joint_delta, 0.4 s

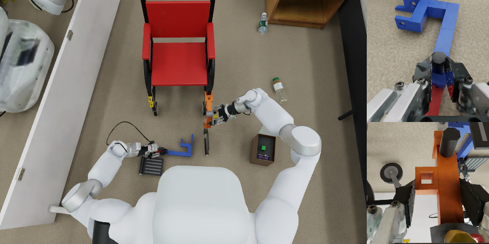R joints 10 58 -74 50 -132 -12 60, 524 -87 207, -12 70 -70, -99 -10 7, 46. L joints 46 -54 10 -58 -10 -23 51, 374 136 51, 16 -81 -56, -98 -19 -1, 16. Camera 45 21 1440, 35 2 -94, 6 -100 0

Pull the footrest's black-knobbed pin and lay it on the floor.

R493510499485500494498454 L501501500499499499500484
